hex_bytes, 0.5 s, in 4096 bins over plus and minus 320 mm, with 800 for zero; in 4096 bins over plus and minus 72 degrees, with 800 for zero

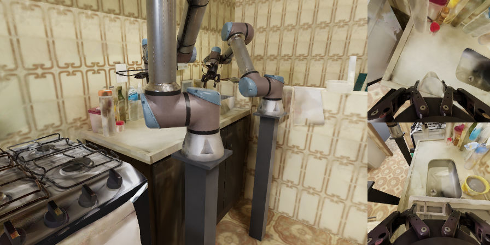R 192 215 1700, -19 89 -41, -82 8 56, 83. L -139 233 1128, 5 99 16, 26 -16 95, 65. Camera 546, 0 28 96, 100 0 0

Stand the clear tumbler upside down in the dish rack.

9F77D07F4871A4B7C40017909956B66FE8017FEB76
